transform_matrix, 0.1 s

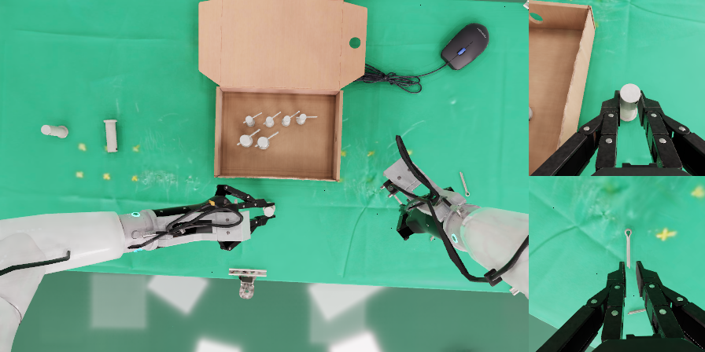R 368 -267 46, 1 0 -100, 65 -76 1, 12. L 355 3 47, 5 -74 -67, -100 -7 0, 19. Camera 455 -1 871, -4 1 -100, 1 -100 -1
right matrix: 0.763 0.647 0.008 0.368 0.647 -0.763 -0.004 -0.267 0.004 0.008 -1.000 0.046; gripper: 0.012
left matrix: 0.041 -0.998 0.051 0.355 -0.669 -0.065 -0.741 0.003 0.742 -0.004 -0.670 0.047; gripper: 0.019

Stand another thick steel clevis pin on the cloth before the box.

left matrix: 0.040 -0.998 0.049 0.355 -0.664 -0.063 -0.745 -0.001 0.747 -0.003 -0.665 0.049; gripper: 0.000
